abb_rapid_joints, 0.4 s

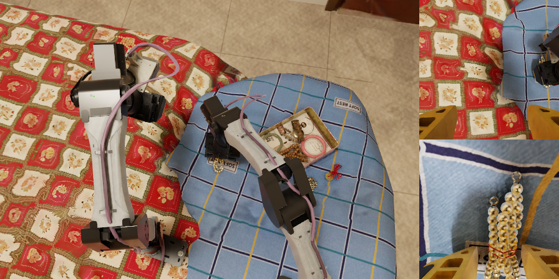R joints 48 138 112 -61 -5 35, 309 131 24, -3 9 -100, 22 -97 -10, 37. L joints 24 80 103 -86 12 22, 271 311 322, 48 -2 -88, -2 -100 1, 58. Camera -68 33 1070, 37 13 -92, 32 -95 0
T_ROB_R: MoveAbsJ [47.6,138.3,112.0,-61.0,-4.9,34.9], vmax, fine, tool0;
T_ROB_R: g_MoveTo 36.5;
T_ROB_L: MoveAbsJ [23.7,80.1,102.7,-86.4,11.9,21.7], vmax, fine, tool0;
T_ROB_L: g_MoveTo 58.2;

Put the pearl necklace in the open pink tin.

T_ROB_R: MoveAbsJ [47.5,139.1,111.0,-60.1,-4.1,35.2], vmax, fine, tool0;
T_ROB_R: g_MoveTo 26.1;
T_ROB_L: g_MoveTo 57.6;
